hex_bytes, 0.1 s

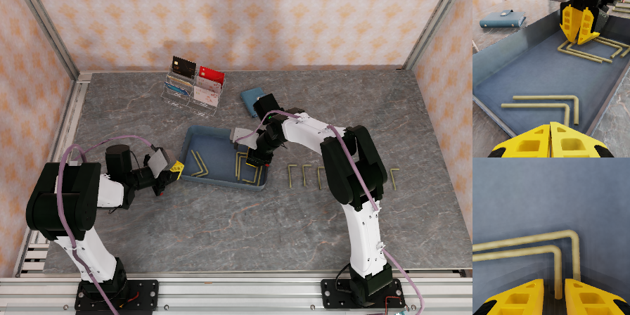R 41 937 541, -43 90 7, 17 0 99, 16. L -164 897 484, 80 36 48, 49 6 -87, 0. Camera 952, 0 87 50, 100 0 0

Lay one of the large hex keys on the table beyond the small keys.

800800800800800800D92800800800800800800FFF
